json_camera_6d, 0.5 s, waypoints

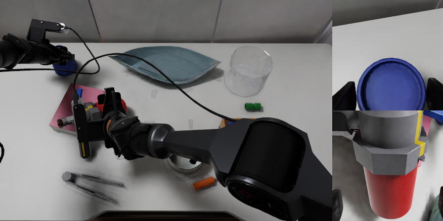R -152 15 686, -39 -16 91, -10 -97 -21, 86. L -340 -178 824, 10 -17 98, 99 15 -8, 60. Camera 706, 0 -48 -88
{"right": {"position": [-0.152, 0.015, 0.686], "rotation": [-0.918, 0.170, -0.359, -0.096, -0.972, -0.215], "gripper": 0.086}, "left": {"position": [-0.340, -0.178, 0.824], "rotation": [0.136, -0.973, -0.187, 0.985, 0.152, -0.077], "gripper": 0.060}}

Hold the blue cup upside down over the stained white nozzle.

{"right": {"position": [-0.155, 0.012, 0.688], "rotation": [-0.921, 0.165, -0.353, -0.088, -0.971, -0.224], "gripper": 0.084}, "left": {"position": [-0.340, -0.178, 0.824], "rotation": [0.135, -0.973, -0.187, 0.985, 0.152, -0.078], "gripper": 0.049}}
